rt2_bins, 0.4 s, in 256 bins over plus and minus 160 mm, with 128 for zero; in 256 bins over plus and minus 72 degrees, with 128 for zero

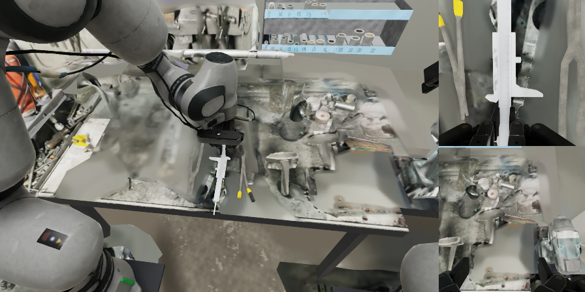R 355 -376 391, 48 1 -88, 0 -100 -1, 89. L 448 88 47, 0 0 -100, 1 100 0, 16. Camera -103 2 704, 65 12 -75, 13 -99 -4

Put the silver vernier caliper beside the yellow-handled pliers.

0 128 128 128 128 128 128 1 129 124 106 128 129 127 244
